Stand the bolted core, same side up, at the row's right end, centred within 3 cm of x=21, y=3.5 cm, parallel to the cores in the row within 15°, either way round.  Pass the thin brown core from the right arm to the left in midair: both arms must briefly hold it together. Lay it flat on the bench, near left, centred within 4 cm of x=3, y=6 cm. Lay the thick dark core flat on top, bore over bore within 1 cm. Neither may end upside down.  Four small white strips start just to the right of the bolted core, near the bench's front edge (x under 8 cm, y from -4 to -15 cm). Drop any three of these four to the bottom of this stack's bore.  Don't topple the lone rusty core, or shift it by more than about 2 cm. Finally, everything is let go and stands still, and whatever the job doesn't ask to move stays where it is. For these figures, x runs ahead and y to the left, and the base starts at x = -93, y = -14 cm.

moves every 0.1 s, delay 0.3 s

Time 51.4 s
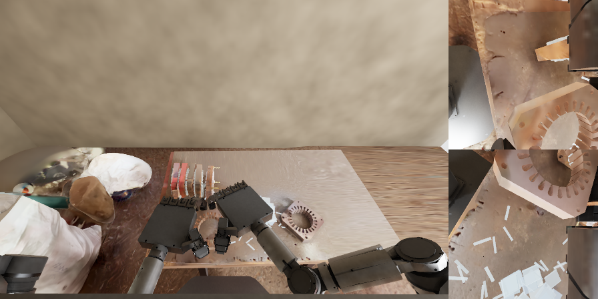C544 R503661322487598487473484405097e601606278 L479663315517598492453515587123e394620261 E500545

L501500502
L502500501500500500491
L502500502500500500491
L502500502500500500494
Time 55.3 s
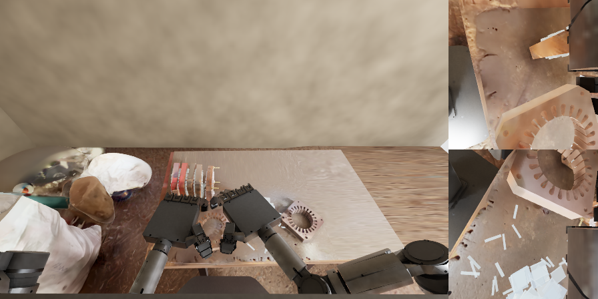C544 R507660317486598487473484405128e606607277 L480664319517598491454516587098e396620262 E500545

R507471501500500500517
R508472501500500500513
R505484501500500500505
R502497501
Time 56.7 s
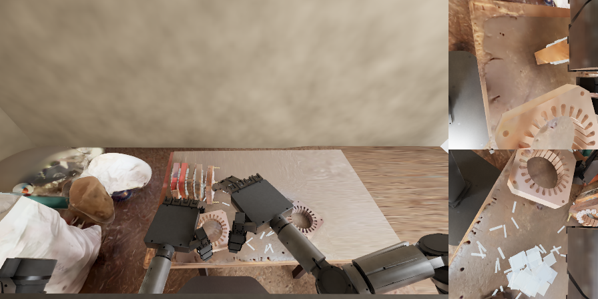C544 R512647318486598487473483405161e613604279 L479666317510599495447510584098e401621259 E500545

L498508494501496504490
L498510497
L498513499
L496515499
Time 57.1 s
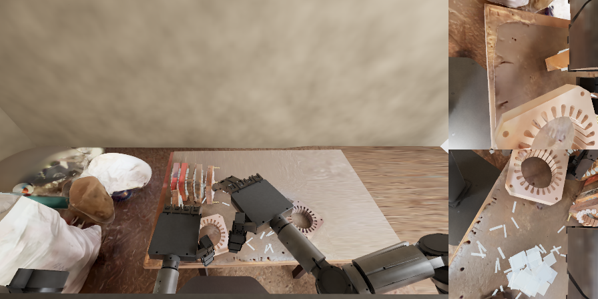C544 R512647318486598487473484405161e613604279 L478670314502600498439503579097e409621254 E500545

L497512500
L497511501
L497512502
L496512502
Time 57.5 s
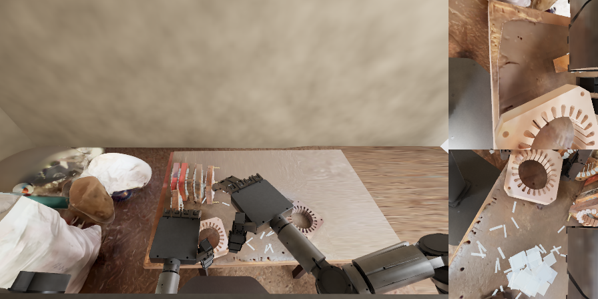C544 R512647318486598487473484405161e613604279 L477675313501600498439503579097e410621252 E500545

L497511502
L500500500500500500490 B500500500
L500500500500500500490
L504502496498500498490
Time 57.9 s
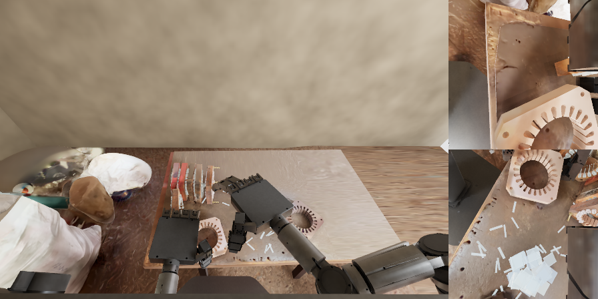C544 R512647318486598487473484405161e613604279 L476676315500600500439500579097e410621252 E500545

L502498498
hold
hold
hold
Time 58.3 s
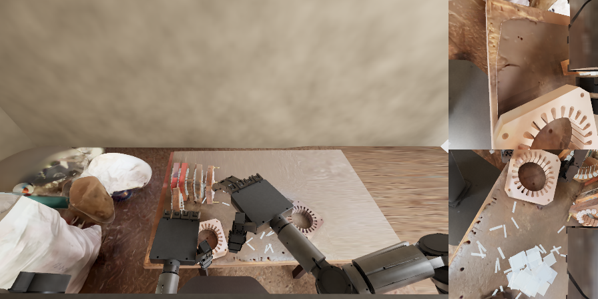C544 R512647318486598487473484405161e613604279 L476678314500600499439501579097e410621252 E500545

L500502497500500500538
L499503495500500500538
L499502497500500500515
L499503497
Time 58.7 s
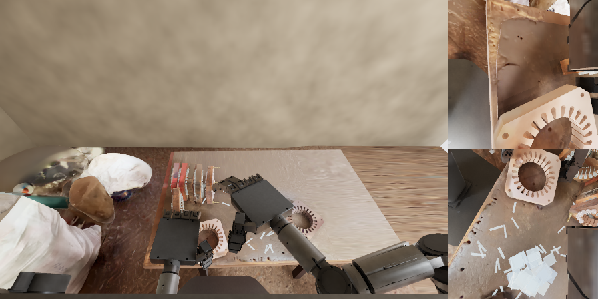C544 R512647318486598487473484405161e613604279 L476678314501600499439501579106e410621252 E500545

L499503496
L499503496
L499502497
L499503498
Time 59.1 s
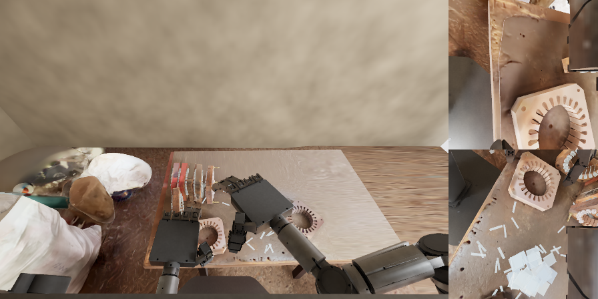C544 R512647318486598487473484405161e613604279 L477678313502600499439502579132e410621251 E500545

L499504499
L499504499
L499503499
L500503499
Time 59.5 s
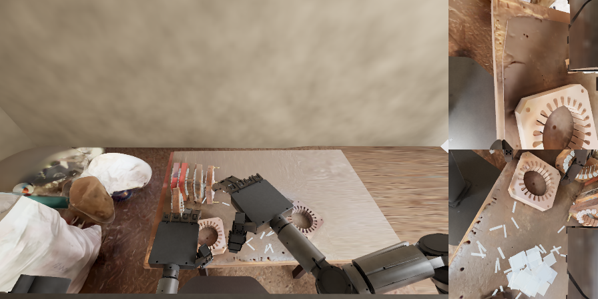C544 R512647318486598487473484405161e613604279 L476678312502600499439502579132e410622251 E500545

L500504499
L499503500
L499502500
L499503499
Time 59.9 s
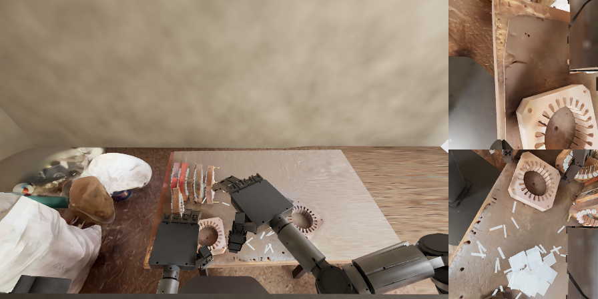C544 R512647318486598487473484405161e613604279 L476679312502600499439502579132e411622250 E500545

L499504499
L499503499
L499503499e500502494
L499504499e500502493
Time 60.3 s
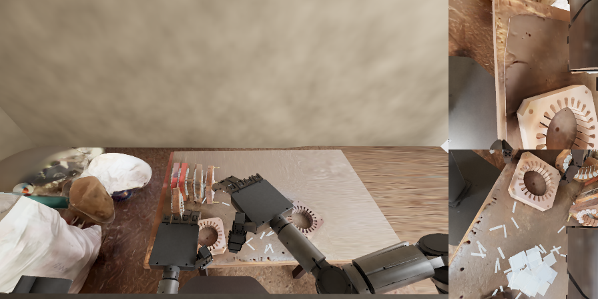C544 R512647318486598487473484405161e613604279 L476680312502600500438502579132e411622250 E500545

L498504499
L499502500
hold
hold
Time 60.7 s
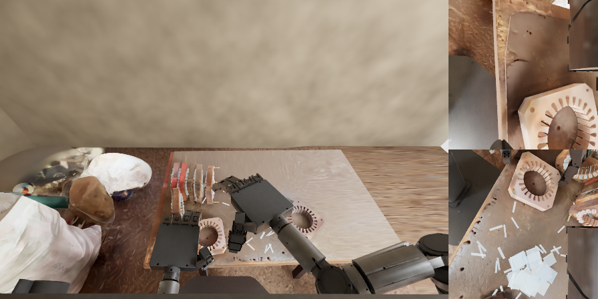C544 R512647318486598487473484405161e613604279 L477681311502600500439502579132e411622249 E500545

hold
L500485499
L500470499
L502457495500504499500
L502450491500507500500
L491452491499508498500
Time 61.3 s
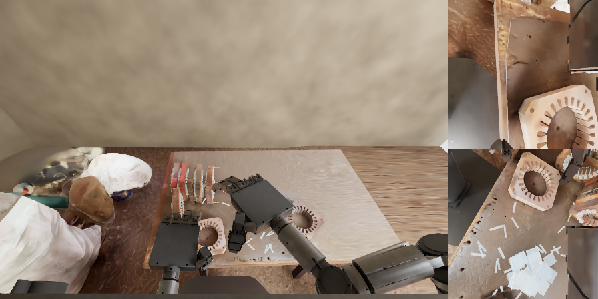C544 R512648318486598487473484405161e613604279 L476677311501600499439501579132e409622249 E500545

L480458493498507497500
L467463495498507497500
L460466495498507495500
L455468496498506496500
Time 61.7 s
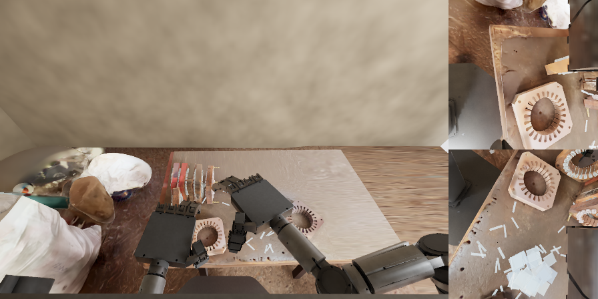C544 R512648318486598487473484405161e613604279 L474657308502600498447503584132e398623252 E500545

L455468496498506496500
L456468496498506496500
L455468497498506497500
L473482499499504499500
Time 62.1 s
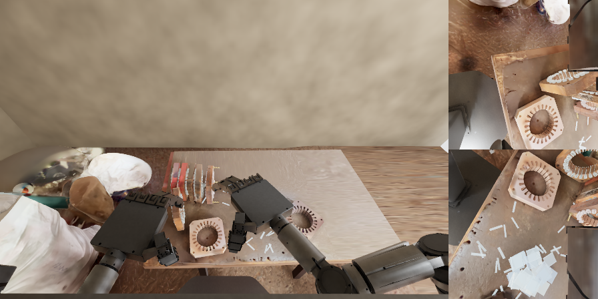C544 R513648318486598487473484405161e613604279 L457642306508599494455509589132e376618257 E500545

L491496500
hold
hold
hold
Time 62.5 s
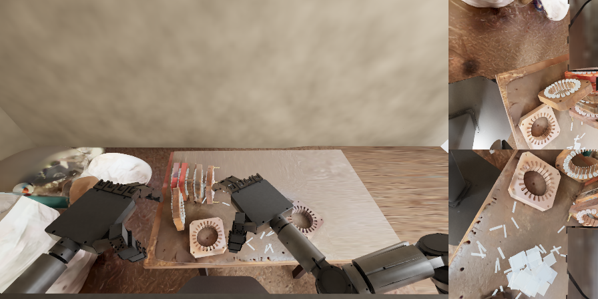C544 R513648318486598487473484405161e613604279 L444632306511599492461512591132e357607260 E500545

R506501507500504500500e500503497
R522504524501515501500e500509490
R546510541501527501500e500517482
R571519546501537500500e501521474
R594527539500543497500e501523469
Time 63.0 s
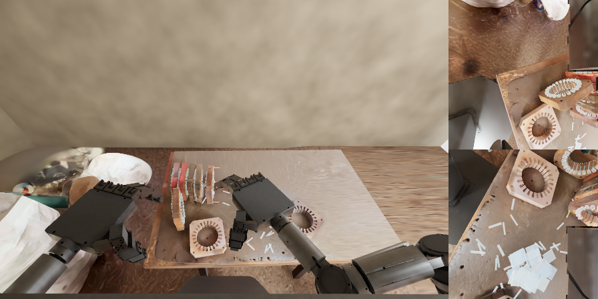C544 R515648321485598489468484407161e613606278 L444632305511599491461512591132e357607260 E500545

R606534520498543494500e501522467
R603534500497539493500e502519468
R586528488497531492500e501514473
R554518487498519494500e500508483
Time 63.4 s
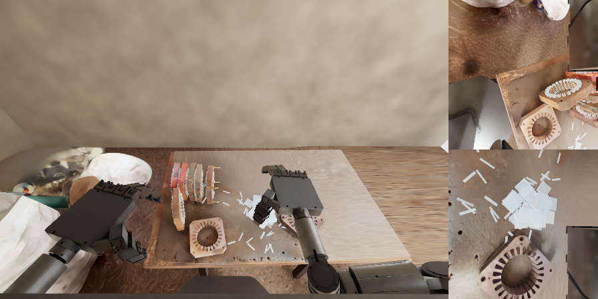C544 R549656338484599499423487438161e613613268 L444632305511599491461512591132e357607260 E500545

R520508493499507498500e500503493
R503502498
hold
hold
